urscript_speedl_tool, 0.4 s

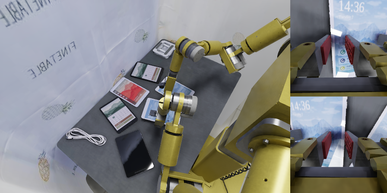R 104 833 507, -13 97 -21, 27 24 93, 26. L 71 837 398, 0 97 25, 28 -24 93, 26. Camera 876, 0 84 54, 100 0 0

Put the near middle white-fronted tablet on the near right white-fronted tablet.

speedl(in_tool([-0.019, 0.054, -0.018, -0.07, 0.02, 0.14]), a=5) # right
rq_move(182) # right
speedl(in_tool([-0.007, 0.056, 0.013, -0.08, -0.04, 0.14]), a=5) # left
rq_move(181) # left
